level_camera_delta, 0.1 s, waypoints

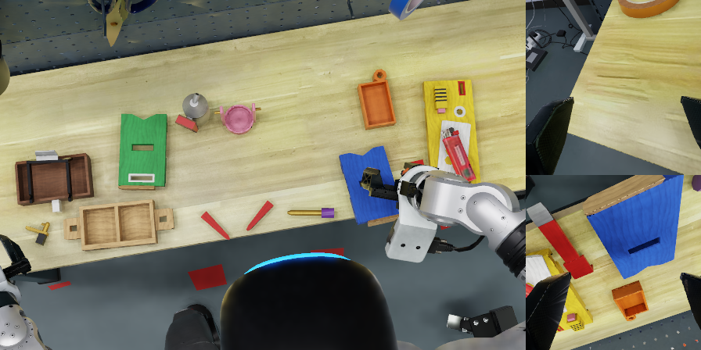R 181 961 151, -16 95 25, -97 -20 14, 82. L -391 965 54, -56 51 65, 83 32 46, 82. Camera 1029, 0 99 17, 100 0 0

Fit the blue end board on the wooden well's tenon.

R486508488505474485500
